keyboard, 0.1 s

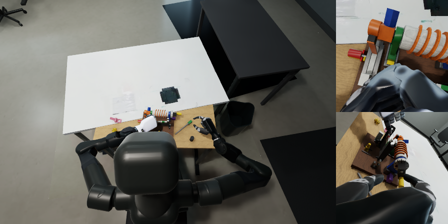R 181 959 442, -92 30 24, 2 -59 81, 31, tips -22 105 164, -24 156 181, -27 98 112, -46 102 113, -63 103 107. L -98 1012 477, -3 87 48, 98 -7 17, 12, tips 47 114 157, 49 152 160, 42 111 103, 62 113 95, 77 117 89. Camera 1125, 1 88 47, 100 -2 0

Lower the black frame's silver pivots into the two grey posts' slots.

R> z4 L> a2 r1 w1 e1 x12
